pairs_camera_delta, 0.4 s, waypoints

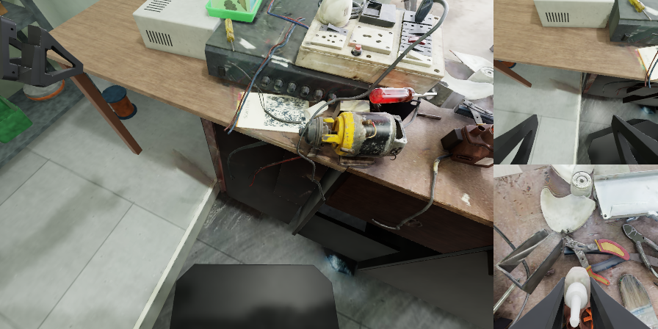R 506 -149 400, 29 4 96, 83 48 -27, 24. L -292 -155 329, 21 -19 96, 95 27 -15, 79. Base. Camera 410, 0 -49 -87

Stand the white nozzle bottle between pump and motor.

R: position x=-93 y=+28 z=-11 rotation rx=+1.7 ry=-11.6 rz=-22.6 grip=-4 | L: position x=+0 y=+0 z=+0 grip=+1
